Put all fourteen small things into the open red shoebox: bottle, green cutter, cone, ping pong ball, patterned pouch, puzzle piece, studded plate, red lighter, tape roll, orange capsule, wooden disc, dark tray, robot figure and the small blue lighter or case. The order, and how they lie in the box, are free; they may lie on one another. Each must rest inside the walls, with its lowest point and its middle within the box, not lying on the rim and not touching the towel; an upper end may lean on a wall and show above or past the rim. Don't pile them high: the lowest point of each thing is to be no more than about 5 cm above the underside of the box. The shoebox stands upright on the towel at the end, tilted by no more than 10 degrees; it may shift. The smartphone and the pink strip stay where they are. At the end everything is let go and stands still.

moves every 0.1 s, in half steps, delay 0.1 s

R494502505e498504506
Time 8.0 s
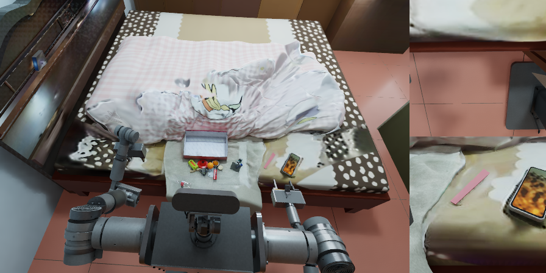C556 R619790374506536593600499494080e620767222 L408788402501600502600499495080e398766344

R476510516496498507500e494516521
R450514533492496512500e489532545
R427514549491492516500e482544566
R406508561490490518500e478552587
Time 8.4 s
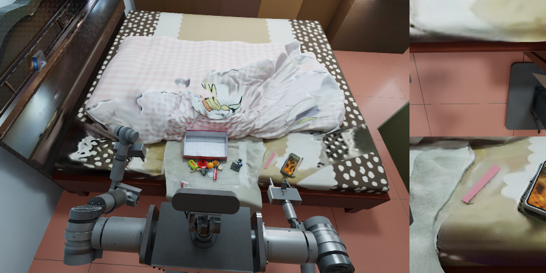C556 R612792378502541591600504496080e618771229 L408788402501600502600499495080e398766344

R393502570488488517500e474554605
R382490573487486517500e474552622
R380480570487486515500e473546632
R382468566488486511500e474534634
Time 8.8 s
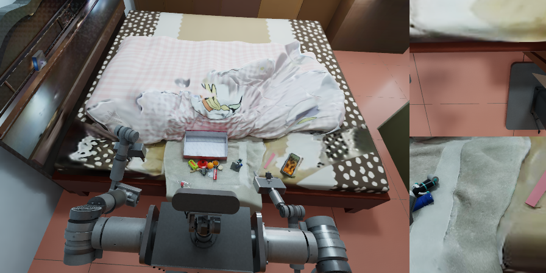C556 R590794391488550586599516504080e614781251 L408788402501600502600499495080e398766344

R391462557488486507500e473524636
R404456548489488503500e476514628
R419458538491492502500e478504614
R436460531494492498500e482498595
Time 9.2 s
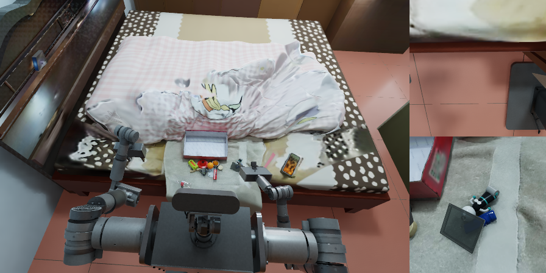C556 R569788401479559578597521510080e609786277 L408788402501600502600499495080e398766344

R454470520494494498500e487496571
R475480513e491496543
R490492505e495498515
hold
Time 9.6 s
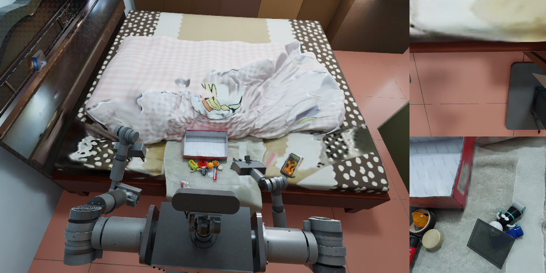C556 R561782405477561576597520513080e606785291 L408788402501600502600499495080e398766344

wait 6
R500510506494504498500e492498512
R502536520482514499500e471494539
R501560530466524500500e446486567
R496570528454534499500e424474592
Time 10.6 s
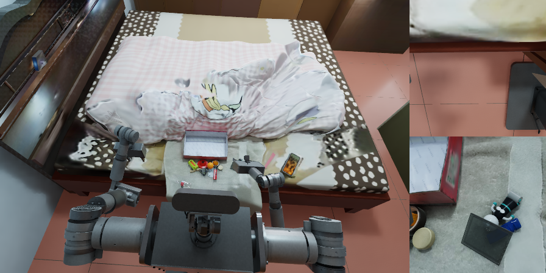C556 R562789407484570570598520502080e602784296 L408788402501600502600499495080e398766344

R484558518452540494500e412460605
R474534505453540490500e408450602
R471510491460536488500e416444590
R473492486471528487500e433450568
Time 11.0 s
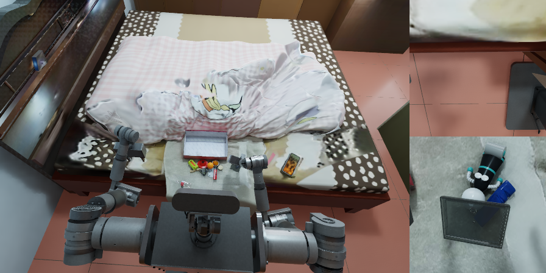C556 R561802407506591542594509467080e586777314 L408788402501600502600499495080e398766344

R480486490484518491500e456466541
R488490498495506496500e482484518
R496496501
hold
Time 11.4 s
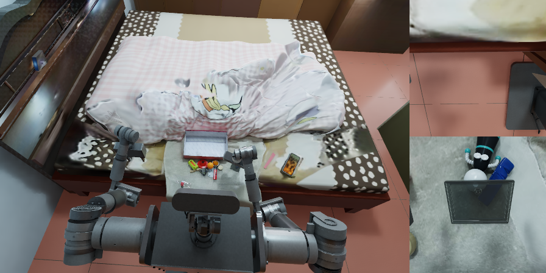C556 R558801406515594531590500456080e578771322 L408788402501600502600499495080e398766344

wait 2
R501512502
R501524502
R502526501
R502526501e528506504
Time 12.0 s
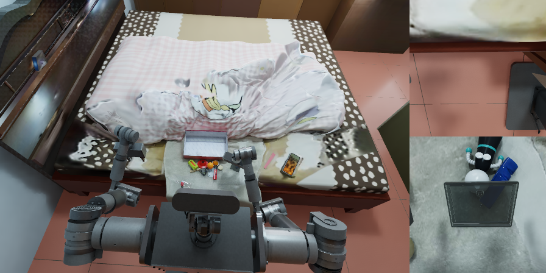C556 R558803406515594531590500456080e579771321 L408788402501600502600499495080e398766344

R502526501e531506507
R510524503
R506526502
R502528499
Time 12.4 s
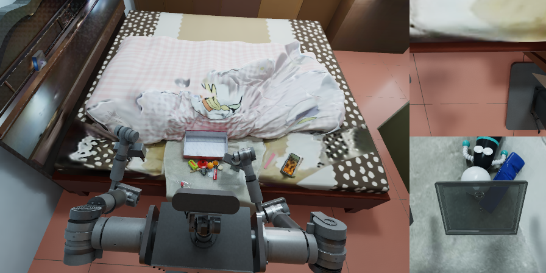C556 R559808407515594531590500456080e583772321 L408788402501600502600499495080e398766344

R502526499
R501526498e520506502
R501526498e524504503
R506516502501500498472
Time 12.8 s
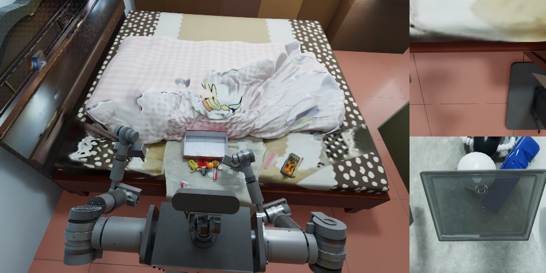C556 R558814406515594531590500456080e585773320 L408788402501600502600499495080e398766344

R504504501500500500472
R502500501500500500489
R502500501500500500493
R500500500500500500494
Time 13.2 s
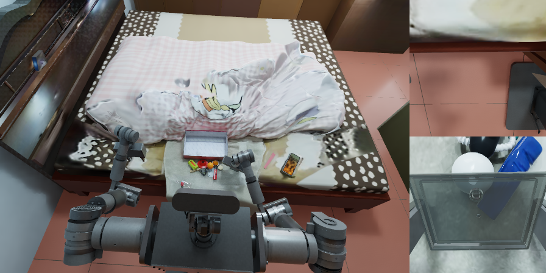C556 R559815406515594531590500456059e586774320 L408788402501600502600499495080e398766344

R500500500500500500494e515498511
R498474501500500500504e514492521
R503448505
R474426523502486501490
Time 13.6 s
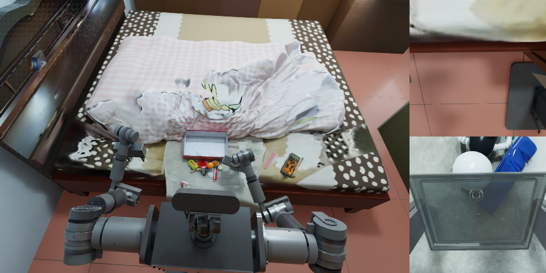C556 R559812406516594530590499456059e587772323 L408788402501600502600499495080e398766344

R450416539500470500504
R436416554501466502500
R428424560501466502500
R425430561502466501500e482432574
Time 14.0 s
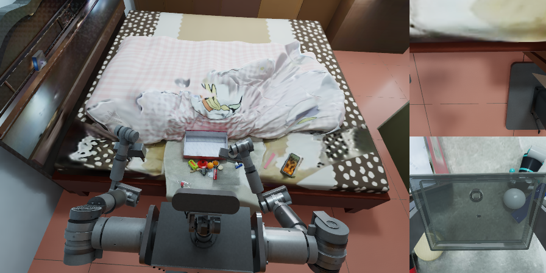C556 R549797414509594533597499475059e584764334 L408788402501600502600499495080e398766344

R423430560502466501500e482428572
R432434559501466498500
R436438554500466500500
R462462530502480501500
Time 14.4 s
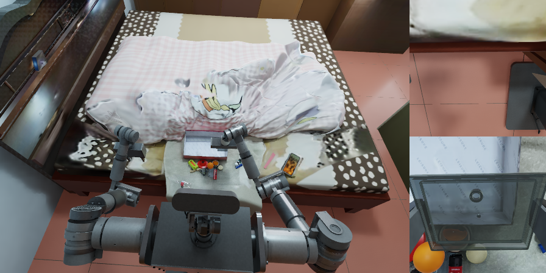C556 R534784426500594534600499501059e580751346 L408788402501600502600499495080e398766344

R489486509
hold
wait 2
R494536505e502508494
R486612512e502528480
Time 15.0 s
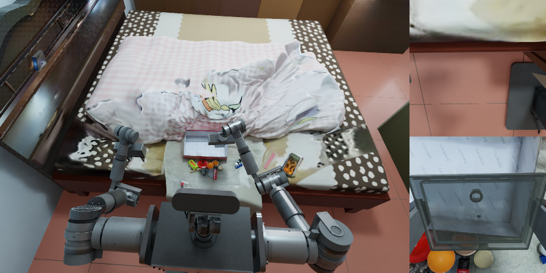C556 R530781430498594535600499507059e578748349 L408788402501600502600499495080e398766344

R483674507e502542465
R491652495e501536469
R501574490e500516485
R502518494
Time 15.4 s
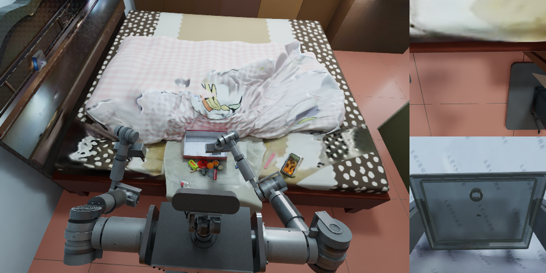C556 R528809431498594535600499508059e578754344 L408788402501600502600499495080e398766344

hold
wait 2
R500512500
R500522500498502501500
R501516498498502501514
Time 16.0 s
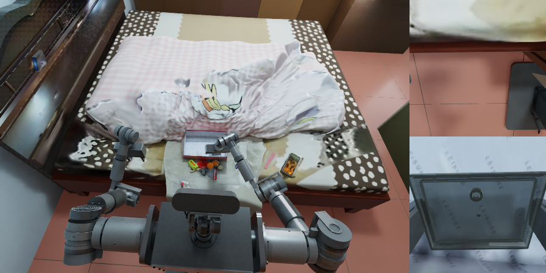C556 R528811431498594535600499507059e578754343 L408788402501600502600499495080e398766344

R499504498498500499510
R498482499
R500464500
R495442494502490501493
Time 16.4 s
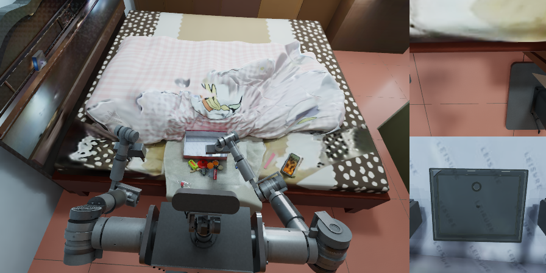C556 R528810430499594533600499507069e579754344 L408788402501600502600499495080e398766344

R491428487502482501493
R488440471502480501489
R483454459502478501490
R489478474500488500500e512504502
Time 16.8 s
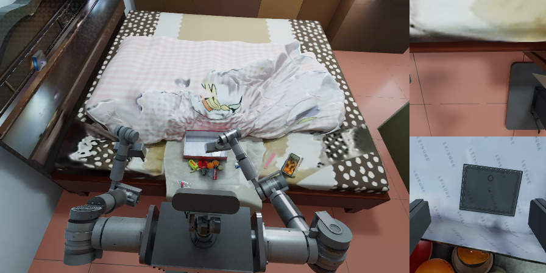C556 R525797426494594534598500519057e580753345 L408788402501600502600499495080e398766344

R497494495e509498505
hold
hold
hold
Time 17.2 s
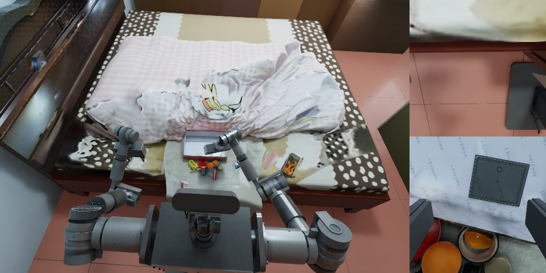C556 R524795424492594533597500523055e581755344 L408788402501600502600499495080e398766344

R487518467e499520481
R463546403e493556439
R456554384e490564428
R472532433e496534459
R493508483
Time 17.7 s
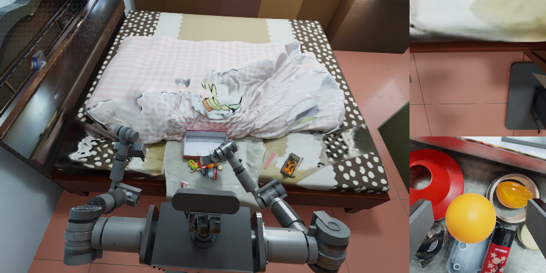C556 R518803407493594533597499523055e580762336 L408788402501600502600499495080e398766344

hold
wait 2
R500512500502498501500
R498524499
R501530498
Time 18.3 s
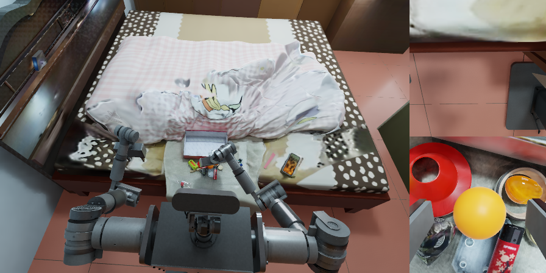C556 R518804407492594534597500523055e581764334 L408788402501600502600499495080e398766344

R500528500
R500528500e517502505
R501528498e519502506
R508516502501500498477
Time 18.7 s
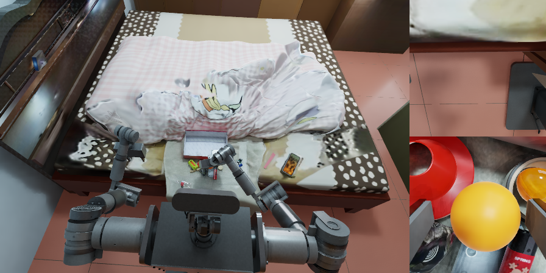C556 R517810407492594534597500524055e582765334 L408788402501600502600499495080e398766344

R504506501500500500477
R500500500500500500491
R500500500500500500492
R501480502500500500492e511488518
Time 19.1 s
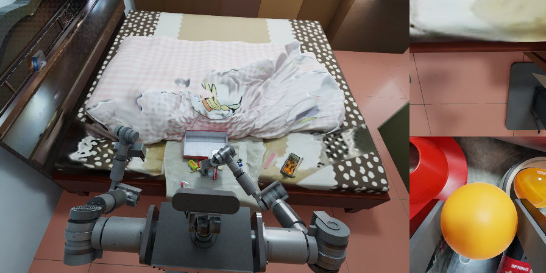C556 R518811408492594534597500524040e583764334 L408788402501600502600499495080e398766344

R501460502500500500492e511482526
R517440528
R528436546
R534442559
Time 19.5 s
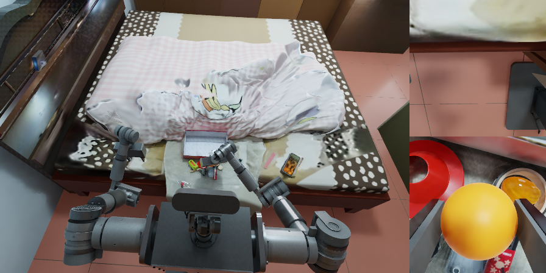C556 R520803410492594534597499524040e585761339 L408788402501600502600499495080e398766344

R536450559
R523472534
R509490513
hold
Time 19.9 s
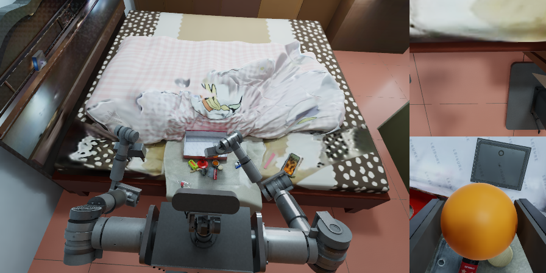C556 R525794419492594534597500523040e587755345 L408788402501600502600499495080e398766344

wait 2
R506500508500502500490
R512500516500504500490
R516500522500506500490
R516502524
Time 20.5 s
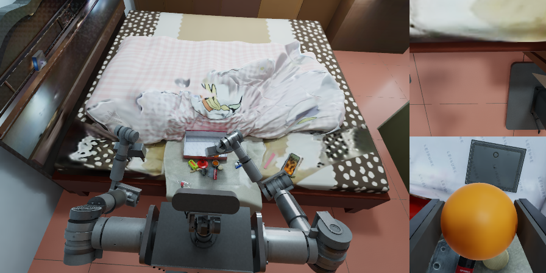C556 R526795420493594534598500522039e587755346 L408788402501600502600499495080e398766344

R516504524500506500490
R516504522500506500490
R513508519500506500490
R513510519500506500490
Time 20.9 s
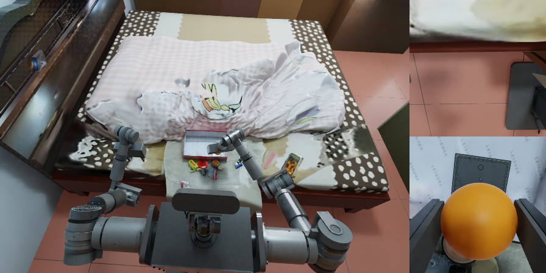C556 R529796425494594534598500518039e588754347 L408788402501600502600499495080e398766344

R510518514498506499490
R507522511498506499490e488506492
R503524505500506500490e487510488
R498526499
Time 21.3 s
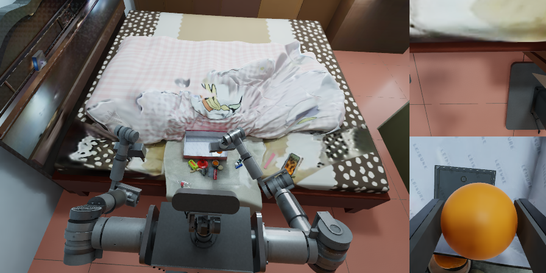C556 R532800428496594534599499514039e587754347 L408788402501600502600499495080e398766344

R501528498500504500490
R501528498500506500490
R501528498
R498528499
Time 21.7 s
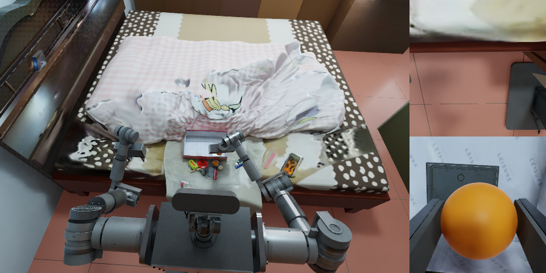C556 R532805428496594535599500510039e586755345 L408788402501600502600499495080e398766344

R500516500498500499514
R501504498498500499509
R498476499
R498452499
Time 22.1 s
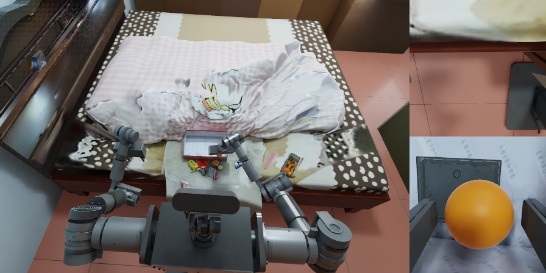C556 R532807428497594534600500510049e586755345 L408788402501600502600499495080e398766344

R489428480492502500514
R483416459482504499514
R473424446479504500505
R471438439479504500500
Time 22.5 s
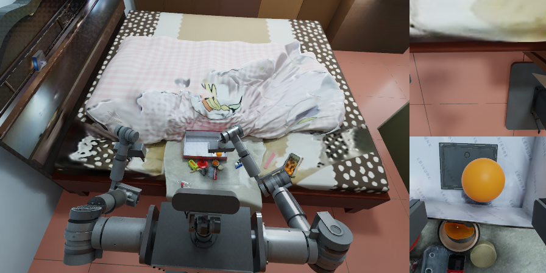C556 R531794421499597525600499508063e583750349 L408788402501600502600499495080e398766344

R479468464488502498500
R491488495
hold
hold
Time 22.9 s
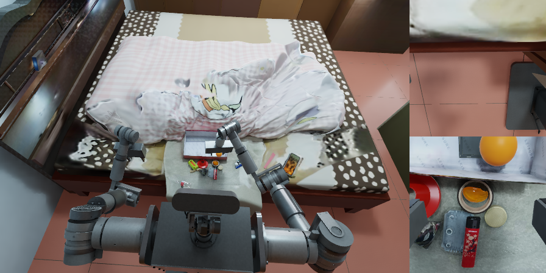C556 R528788415500599517600499507063e579746350 L408788402501600502600499495080e398766344

hold
R497542497e504520487
R493620488e510552461
R496640478e510560453
R502578480e506534473
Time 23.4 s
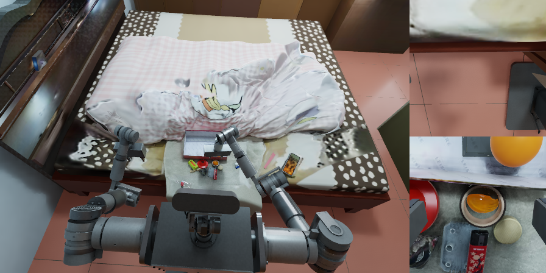C556 R526802414499598518600500507063e579750347 L408788402501600502600499495080e398766344

R501520490
hold
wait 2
R504512501
R504522501501502502500
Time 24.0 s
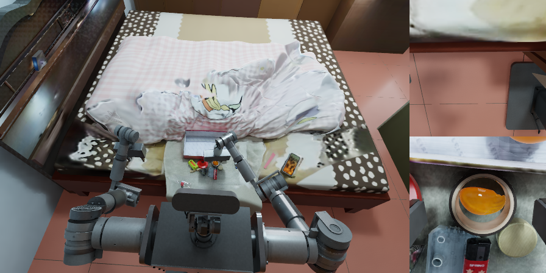C556 R526808413499598517600499507063e580754344 L408788402501600502600499495080e398766344

R504526499
R502526499
R502526501
R502526499
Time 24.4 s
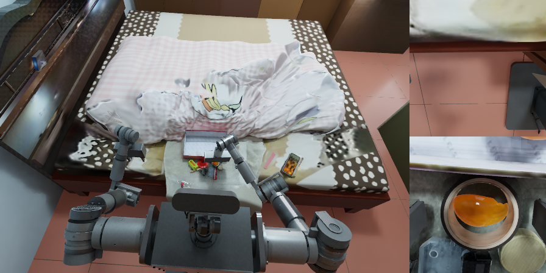C556 R526813413498598518600501506063e581756343 L408788402501600502600499495080e398766344

R501516498500500500477
R501504498500500500477
R500500500500500500492
R500500500500500500493
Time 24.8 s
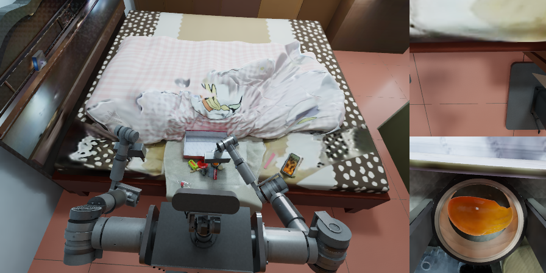C556 R526815413498598518600501505048e581757342 L408788402501600502600499495080e398766344

R501478498500500500493
R499456498500500500493
R499428502513500506490
R499408504526500512490
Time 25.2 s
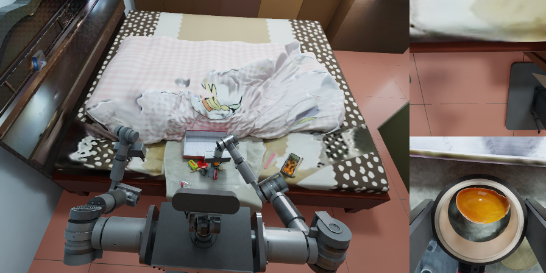C556 R527809413498598519600501506048e582757342 L408788402501600502600499495080e398766344

R502408513529500513490
R501412523531500514490e541510502
R501428544531500514490e538504505
R504444562530500511490
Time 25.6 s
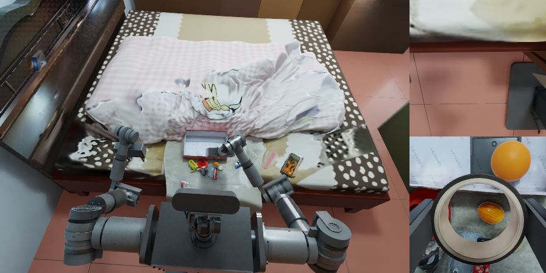C556 R526790417488591540599510507048e588759342 L408788402501600502600499495080e398766344

R505472537515500507490
R503494509
hold
hold
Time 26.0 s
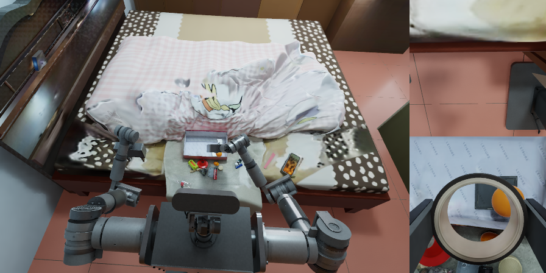C556 R526785423485586549599513508048e592760342 L408788402501600502600499495080e398766344

hold
R497508510e498500499
R492528539e494494506
R490556568e488486513
R494574582e485480516
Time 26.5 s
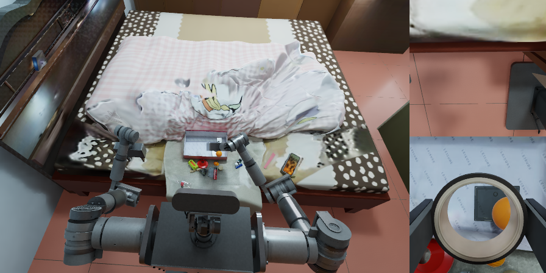C556 R525791431484586549599514508048e590758343 L408788402501600502600499495080e398766344

R501582578e482478518
R508572563498502499490e483480514
R509548538e488486511
R504518514e494494505
